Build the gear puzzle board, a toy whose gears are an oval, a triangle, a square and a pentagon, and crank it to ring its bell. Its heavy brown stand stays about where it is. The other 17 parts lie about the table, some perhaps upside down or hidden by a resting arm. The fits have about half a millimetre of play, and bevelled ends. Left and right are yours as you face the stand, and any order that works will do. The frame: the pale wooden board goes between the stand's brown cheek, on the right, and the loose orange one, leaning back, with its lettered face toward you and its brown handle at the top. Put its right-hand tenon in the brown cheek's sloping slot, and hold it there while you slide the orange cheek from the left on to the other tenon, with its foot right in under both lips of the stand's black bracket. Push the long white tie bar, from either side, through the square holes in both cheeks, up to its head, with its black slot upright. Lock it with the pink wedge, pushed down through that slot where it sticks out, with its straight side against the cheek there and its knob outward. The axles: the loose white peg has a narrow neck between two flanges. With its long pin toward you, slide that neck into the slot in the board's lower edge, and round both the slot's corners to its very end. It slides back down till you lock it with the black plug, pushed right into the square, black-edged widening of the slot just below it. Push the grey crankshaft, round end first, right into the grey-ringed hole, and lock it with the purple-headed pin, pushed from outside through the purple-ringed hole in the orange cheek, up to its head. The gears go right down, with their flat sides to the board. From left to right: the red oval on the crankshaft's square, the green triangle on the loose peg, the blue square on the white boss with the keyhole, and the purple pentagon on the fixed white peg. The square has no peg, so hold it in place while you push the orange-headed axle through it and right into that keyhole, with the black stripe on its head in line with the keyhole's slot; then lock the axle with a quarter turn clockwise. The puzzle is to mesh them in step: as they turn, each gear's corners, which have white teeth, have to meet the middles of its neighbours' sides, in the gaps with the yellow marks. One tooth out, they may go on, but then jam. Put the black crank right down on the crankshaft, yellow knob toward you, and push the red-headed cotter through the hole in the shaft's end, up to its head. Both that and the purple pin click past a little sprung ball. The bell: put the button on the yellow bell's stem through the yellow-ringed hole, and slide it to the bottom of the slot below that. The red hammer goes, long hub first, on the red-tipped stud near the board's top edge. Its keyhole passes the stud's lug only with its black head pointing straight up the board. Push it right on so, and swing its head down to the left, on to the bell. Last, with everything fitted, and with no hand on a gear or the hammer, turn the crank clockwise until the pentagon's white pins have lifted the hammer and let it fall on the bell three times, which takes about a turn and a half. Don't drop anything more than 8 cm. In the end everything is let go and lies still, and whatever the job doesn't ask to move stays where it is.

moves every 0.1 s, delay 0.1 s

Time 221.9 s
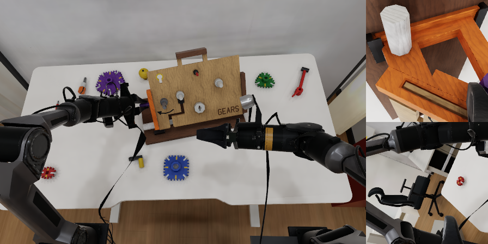C565 R502638304403519515524589539039 L457687350550576542482461590013

L498500500500500501514
L497500501500500501513
L497500501500500501510
L493503500
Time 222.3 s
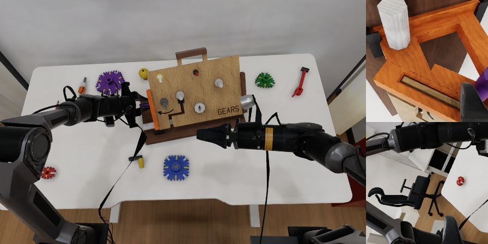C565 R502638304403519515524589539039 L459686351552575542482461590025

L492504499
L491505499500499503500
L491505499500499503500
L492504499500499503500
L492504499
L493504499
L494503499
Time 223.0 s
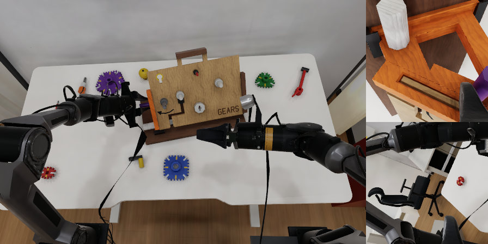C565 R502638304403519515524589539039 L458687351550575542482461590025

L497501500
hold
hold
hold
